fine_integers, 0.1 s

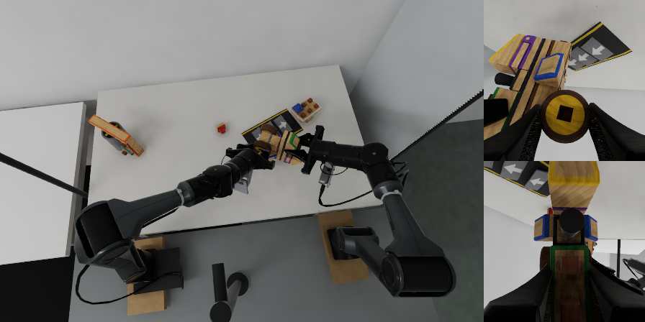R 271 -167 188, 44 75 -49, -89 45 -11, 31. L 275 -76 179, 60 -52 -61, 48 84 -25, 51. Camera -46 -5 908, 37 -2 -93, -9 -100 -2
27074,-16729,18841,-11747,17794,5523,3121,27457,-7582,17865,4541,22402,-5599,5105

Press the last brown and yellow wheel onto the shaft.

24548,-15092,18262,-12515,17615,6669,0,28411,-7536,18918,4158,21947,-5775,928
